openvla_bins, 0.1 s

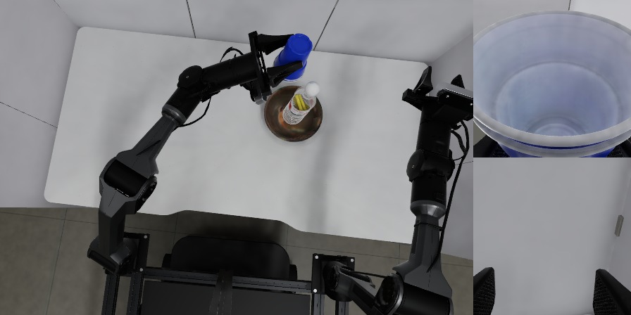R 448 -174 701, 32 -89 32, 95 32 -4, 58. L 116 -217 663, 93 -25 -26, -18 -95 26, 55. Camera 1017, 0 -16 -99

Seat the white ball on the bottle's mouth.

128 128 128 128 128 128 153 142 134 136 130 130 132 138
